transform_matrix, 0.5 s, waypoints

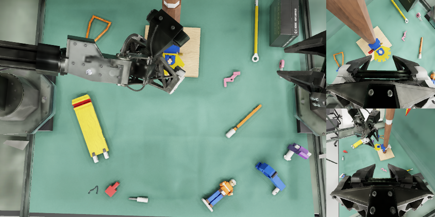R 31 -224 289, 29 76 -57, 94 -35 1, 45. L 78 20 164, 41 -37 -83, -66 -75 1, 73. Camera -154 8 795, 17 3 -98, 1 -100 -3
right matrix: 0.197 0.935 0.294 0.031 0.540 -0.354 0.763 -0.224 0.818 0.009 -0.575 0.289; gripper: 0.045
left matrix: 0.632 -0.656 0.413 0.078 -0.539 -0.755 -0.374 0.020 0.557 0.014 -0.830 0.164; gripper: 0.073

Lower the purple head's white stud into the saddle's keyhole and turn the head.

right matrix: 0.301 0.879 0.371 -0.089 0.770 -0.453 0.449 -0.307 0.563 0.151 -0.813 0.233
left matrix: 0.277 -0.943 0.185 0.023 -0.774 -0.333 -0.538 0.121 0.569 0.006 -0.822 0.233; gripper: 0.074
